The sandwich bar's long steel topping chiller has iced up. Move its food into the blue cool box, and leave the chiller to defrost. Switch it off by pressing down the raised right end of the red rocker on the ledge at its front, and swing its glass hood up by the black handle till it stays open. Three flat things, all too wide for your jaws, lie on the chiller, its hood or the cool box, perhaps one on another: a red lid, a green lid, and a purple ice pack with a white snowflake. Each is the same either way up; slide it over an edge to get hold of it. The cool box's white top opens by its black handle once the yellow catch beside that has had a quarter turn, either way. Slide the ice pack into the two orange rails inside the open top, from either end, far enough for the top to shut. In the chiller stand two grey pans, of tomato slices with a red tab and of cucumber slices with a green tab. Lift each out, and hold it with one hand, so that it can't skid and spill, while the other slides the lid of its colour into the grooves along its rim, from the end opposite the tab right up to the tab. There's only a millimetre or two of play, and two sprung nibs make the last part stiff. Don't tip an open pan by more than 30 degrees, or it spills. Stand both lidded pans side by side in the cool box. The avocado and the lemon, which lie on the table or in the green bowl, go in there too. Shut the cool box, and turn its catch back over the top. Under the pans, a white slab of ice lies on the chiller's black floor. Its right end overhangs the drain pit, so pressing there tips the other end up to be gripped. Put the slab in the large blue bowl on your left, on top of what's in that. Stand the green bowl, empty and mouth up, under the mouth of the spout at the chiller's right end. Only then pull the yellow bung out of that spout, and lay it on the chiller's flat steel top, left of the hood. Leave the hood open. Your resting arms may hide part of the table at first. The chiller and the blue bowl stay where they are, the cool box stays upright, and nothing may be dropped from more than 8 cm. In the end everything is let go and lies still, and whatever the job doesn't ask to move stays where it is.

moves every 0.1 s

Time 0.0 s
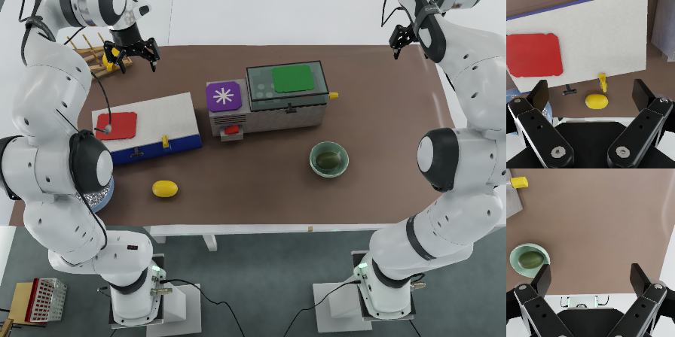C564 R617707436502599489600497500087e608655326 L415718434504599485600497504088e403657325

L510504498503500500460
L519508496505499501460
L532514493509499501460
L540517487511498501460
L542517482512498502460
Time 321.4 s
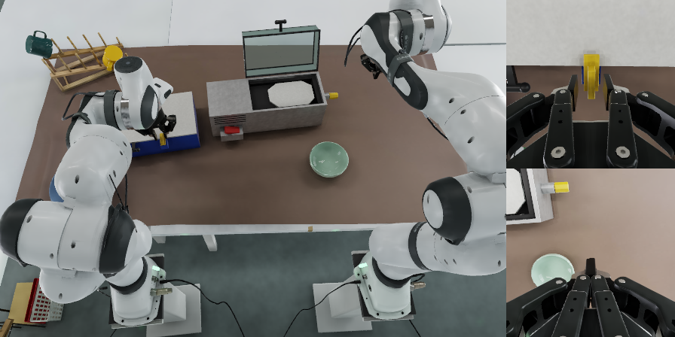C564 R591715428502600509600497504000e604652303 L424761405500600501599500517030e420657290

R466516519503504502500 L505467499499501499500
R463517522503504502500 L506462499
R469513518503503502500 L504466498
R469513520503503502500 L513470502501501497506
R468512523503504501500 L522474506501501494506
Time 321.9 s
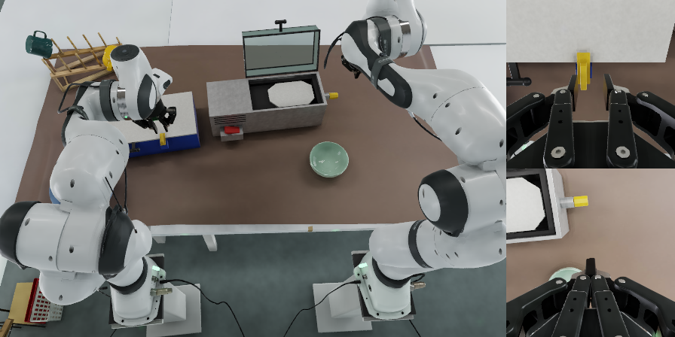C564 R580721434501599513600499501000e603652308 L426753407503600501599497517033e419657290

R463513526504504501500 L530475510501502492506
R470510522503503501500 L525479508500502494500
R470511524503503500500 L529482511500502492500
R471512526503503499500 L533485515499502490500
R467513529504503498500 L539486519499502488500
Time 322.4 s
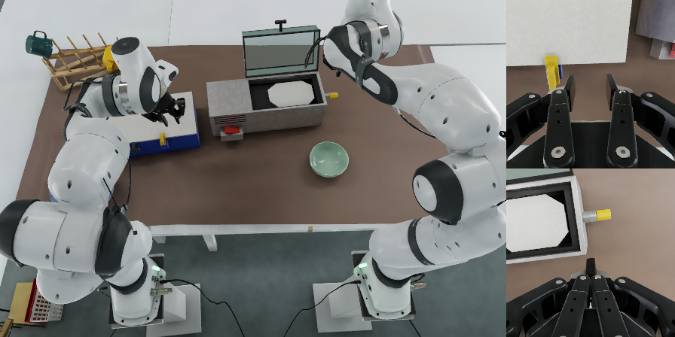C564 R567726440499599516600501498000e601653315 L437748410513599504598486516036e418656291

R473510525503503498500 L532488517499502491500
R474513524503503499500 L534488520500502490500
R475515525503503499500 L538487522500502489500
R474517526504503499500 L543485525501502487500
R477521523504503499500 L546484526501502487500
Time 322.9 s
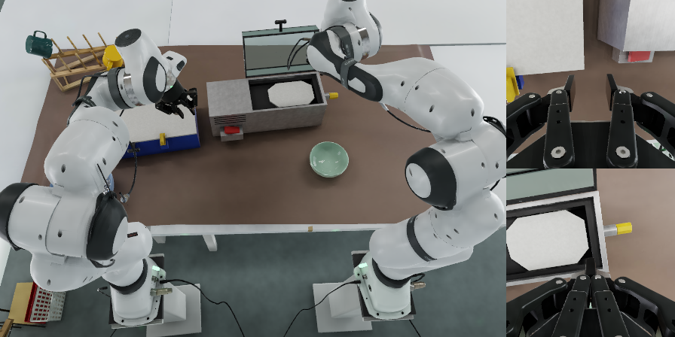C564 R556732447500598519600501496000e600655323 L450745417527596505595473515036e415655297

R481523520503502499500 L547484527501502487500
R485524517503502499500 L548485527501503487500
R491525514502502499500 L549485528501503486500
R494526511502502499500 L549485528502503486500
R497528508 L549485528502503486500
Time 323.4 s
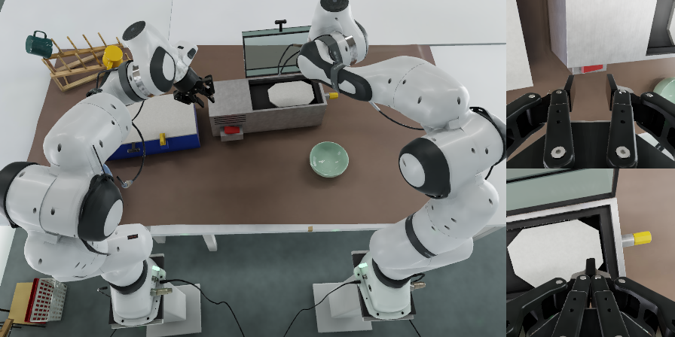C564 R551742451500598519600501495000e598657330 L466741425542590506589457514036e412655307

R500529506502501498500 L549484528502503486500
R501530503502501498500 L549484527502503486500
R502531502502501498500 L550483527502503486500
R502527501 L550483527502504486500
R503524501 L550483528503504486500
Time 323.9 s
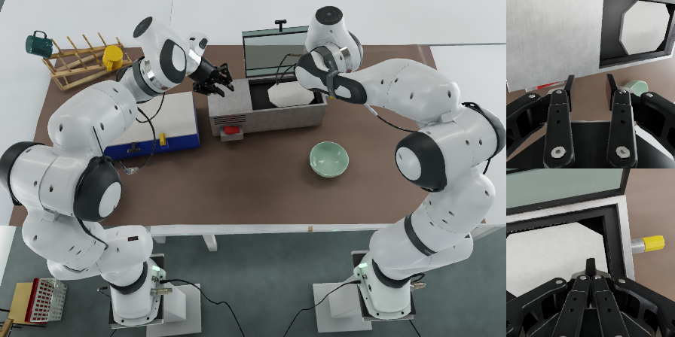C564 R550753452500598519600501495000e598658334 L482737433557582508581443512036e411656317

R503522501 L550482528503504486500
R503514501503501499500 L551483528503503486500
R504508501 L551484528503503486500
R504503501 L547485526503503487500
R504501501 L546491523502503489500
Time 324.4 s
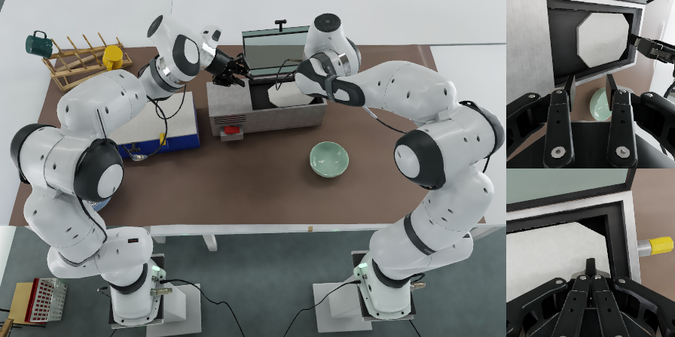C564 R550758452500598520600501495000e598659335 L497735441568573509572432510036e410658327

R505500501 L544495521502503490500
R505500501 L536496516502503493500
R504500500 L532499513502503494500
R503500499 L527499511502502496500
R503499499 L524499510502502496500
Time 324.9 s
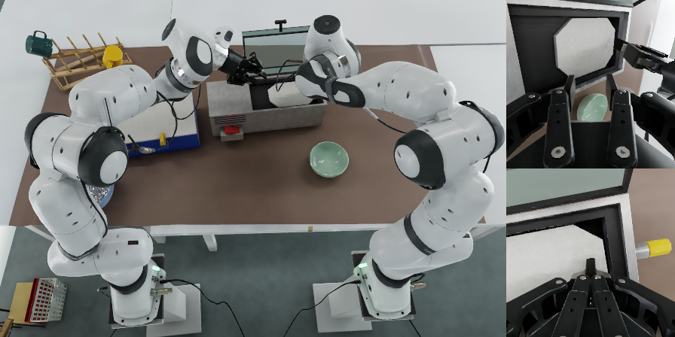C564 R550758452501598521600501494000e598659335 L509738445573568508567427510036e410662337

R502498498 L522498508502502497500
R502497498 L517496507502502497500
R501497498 L514495507503502498500
R501498498 L513494507503502498500
R501499498 L513495506503502498500
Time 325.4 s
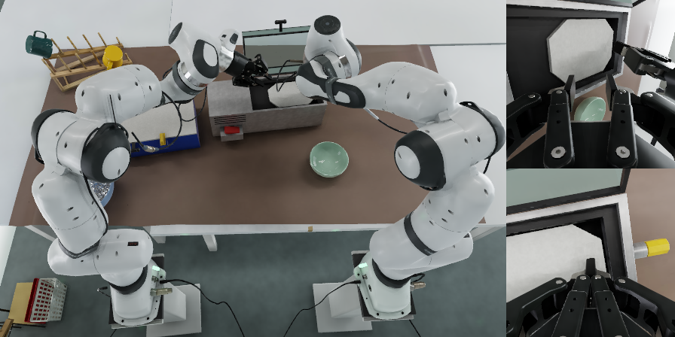C564 R551758452501598522600500494000e598659335 L513741446573567508567426510036e411664340

R500500499 L514495506502502499500
L514496506502502499500
L513495507502502499500
L510494507502502499500
L507493507502502499500
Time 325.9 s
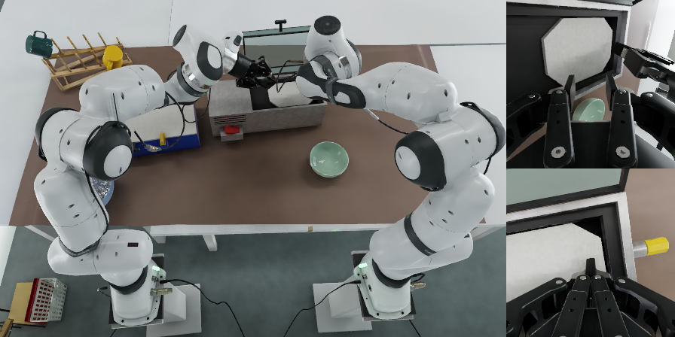C564 R551758452501598522600500494000e598658334 L516743446574567508566426510036e412665342

L505491507503502499500
L505490506503502500500
L505490506503502500500
L505490505503502500500
L504492504
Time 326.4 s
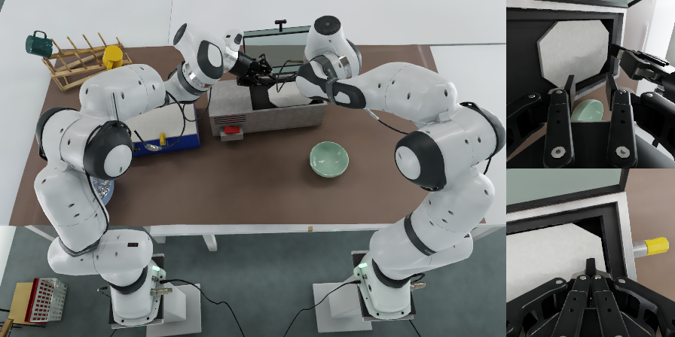C564 R551758452501598522600500494000e598658334 L516741447574566509566425509036e412665342

L502496503
hold
hold
hold
hold
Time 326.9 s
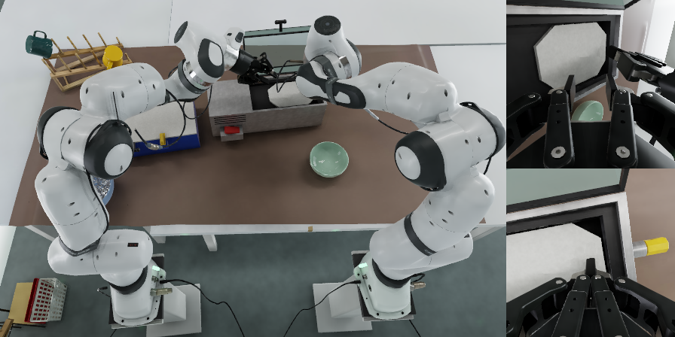C564 R551758452501598522600500494000e598658334 L517740448574566509566425507036e412666343

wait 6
R500506501
R500512501
R500517501
R500519502
R500515502
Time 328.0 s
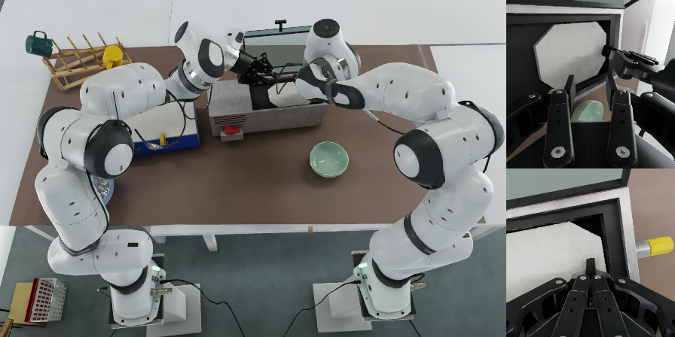C564 R551761451501598521600500494000e598659336 L517741448574566509566425507036e412666343

R500513502
R500511502
R499508502
R499510501
R499512501
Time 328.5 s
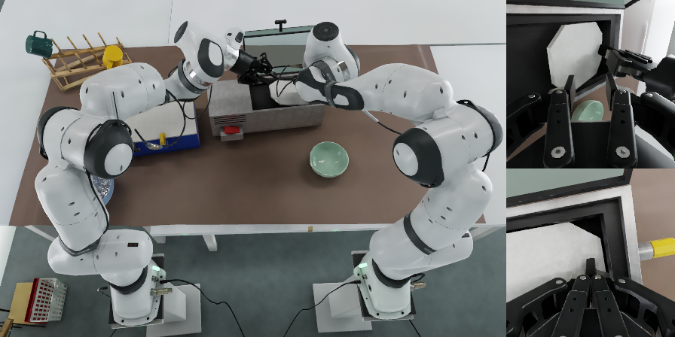C564 R551764452501598521600500493000e598659337 L517741448574566509566425507036e412666343

R499512501
R499513501
R499514501
R499511501
R499509502
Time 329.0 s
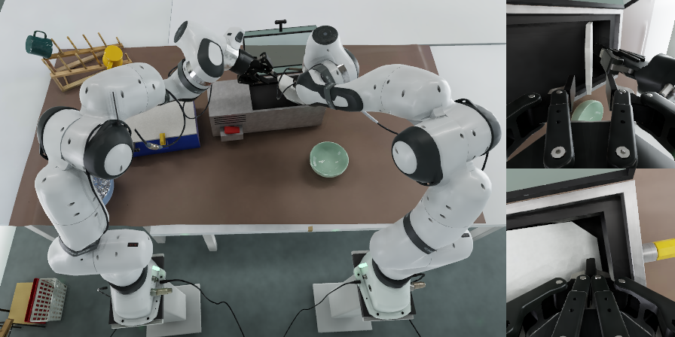C564 R551767452501598521600500493000e597660338 L517740448574566509566425507036e412666343

R498505502
R498504502
R498504501
R498504501
R498504501
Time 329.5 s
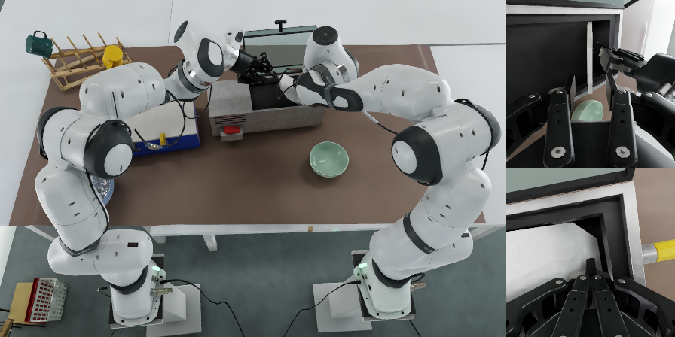C564 R551767452502598521600500494000e597660338 L517740448574566509566425507036e412666343

R497504500
R497503500
R497503499
R497503499
R497503499
R497503499
R497503499
R497503499 L506507500499500499500
R497503499 L513513500
R497503499 L519517501499499498500
